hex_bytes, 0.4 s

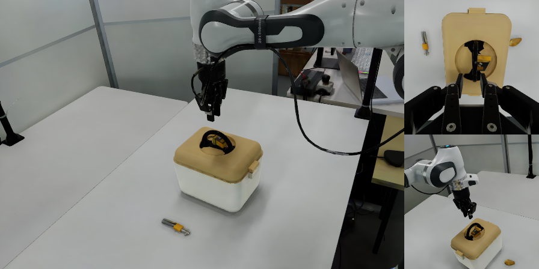R -3 493 849, -1 100 -1, 54 1 84, 32. Camera 787, -4 55 83, 100 7 0

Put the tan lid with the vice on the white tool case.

8038047FC800800800A29
